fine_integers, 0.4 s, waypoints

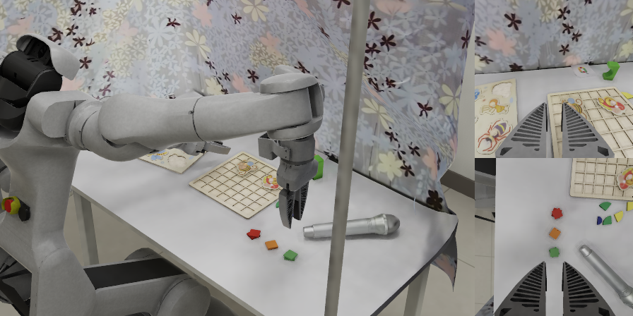R 407 -297 122, 0 0 -100, 100 7 0, 31. L 566 89 69, 81 -11 -57, -14 -99 -1, 28. Camera -683 -1147 1235, 60 57 -57, 69 -73 0
40690,-29689,12160,-21470,-22921,-34,3083,56564,8896,6887,27223,-1995,14282,2796

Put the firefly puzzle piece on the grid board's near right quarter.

40691,-29692,12161,-21473,-22927,-41,3068,53799,24946,5928,27907,333,14613,3020
